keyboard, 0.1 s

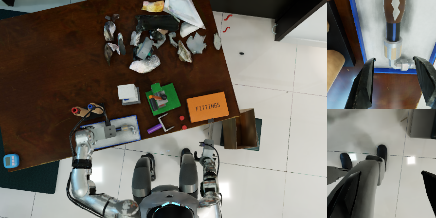R 216 1392 -96, -2 94 34, 99 5 -9, 77. L -309 1136 3, -5 100 7, 20 8 -98, 46. Camera 1189, 0 99 10, 100 0 0

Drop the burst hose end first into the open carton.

L> f3 x1
